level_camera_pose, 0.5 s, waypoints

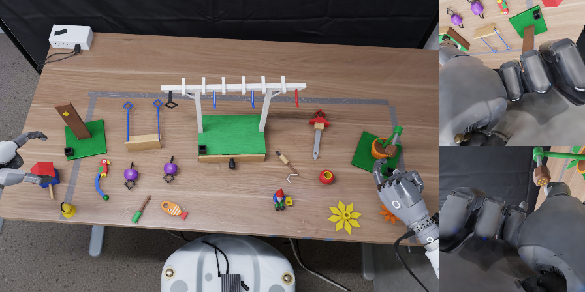R 459 947 394, 31 28 91, 73 55 -42, 39, tips -48 -142 236, -46 -189 237, -20 -146 137, 1 -146 132, 19 -154 122. L -427 853 367, 51 85 13, -32 5 95, 96, tips -48 118 233, -51 231 232, -8 146 136, 12 148 131, 31 153 121. Camera 1133, 0 90 43, 100 0 0
R615737348531528591573555458039t500500500i500500500m500500500r500500500l500500500 L393713342551585513468505595096t500500500i500500500m500500500r500500500l500500500

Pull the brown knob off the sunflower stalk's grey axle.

R615739350531526592574554460038
